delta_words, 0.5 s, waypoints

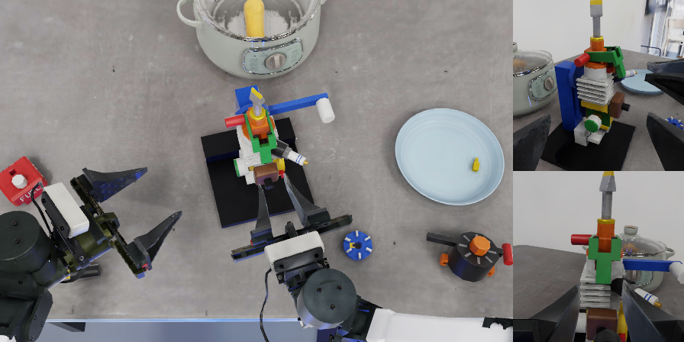R 24 673 276, -30 0 95, 95 -3 30, 33. L -136 657 259, 78 13 62, 62 -1 -78, 80. Camera 878, 0 91 41, 100 0 0

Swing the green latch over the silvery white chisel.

R left 2 down 7 away 12 cw 3 open 1 L right 0 tipaway 0 open 1
